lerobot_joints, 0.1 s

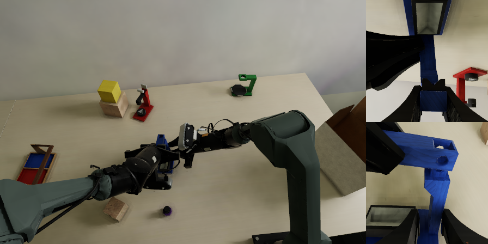R joints 16 133 -59 -78 -53 26, 357 -21 48, 16 86 -48, 98 -18 0, 26. L joints -53 107 -54 80 25 64, 328 15 117, 68 -20 -71, 18 98 -10, 22. Camera 4 -34 723, 57 -5 -82, -9 -100 0
{"right_j1.pos": 15.7, "right_j2.pos": 132.7, "right_j3.pos": -59.4, "right_j4.pos": -78.3, "right_j5.pos": -53.2, "right_j6.pos": 26.2, "right_grip.pos": 27, "left_j1.pos": -52.7, "left_j2.pos": 106.7, "left_j3.pos": -54.0, "left_j4.pos": 80.0, "left_j5.pos": 24.7, "left_j6.pos": 63.7, "left_grip.pos": 22}

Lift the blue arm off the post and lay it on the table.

{"right_j1.pos": 15.7, "right_j2.pos": 132.4, "right_j3.pos": -59.1, "right_j4.pos": -78.5, "right_j5.pos": -54.0, "right_j6.pos": 25.7, "right_grip.pos": 28, "left_j1.pos": -55.2, "left_j2.pos": 108.4, "left_j3.pos": -53.1, "left_j4.pos": 88.0, "left_j5.pos": 28.7, "left_j6.pos": 54.8, "left_grip.pos": 8}
